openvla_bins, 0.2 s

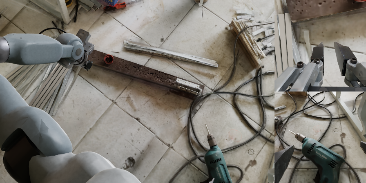R 305 327 1167, 46 -51 72, 81 57 -12, 101. L -212 -101 1418, 5 15 99, 89 45 -11, 18. Camera 1441, 0 -24 -97

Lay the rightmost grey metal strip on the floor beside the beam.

128 128 128 128 128 128 255 109 141 126 123 126 131 44
